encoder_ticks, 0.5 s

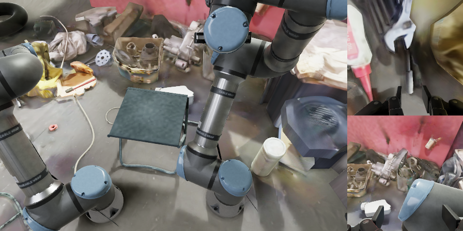R joints 63 -48 -78 -198 80 165, 271 -177 561, 79 -21 -58, -18 -98 11, 88. L joints -237 -51 75 -114 270 1, 532 752 61, -1 0 -100, 53 -85 -1, 35. Camera -341 -3 971, 63 -4 -78, -4 -100 2
2762,1502,1165,-207,2954,3920,88,-644,1470,2902,750,5124,2059,35

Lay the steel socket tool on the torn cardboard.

2762,1502,1165,-207,2954,3920,88,-642,1484,2900,739,5118,2024,36
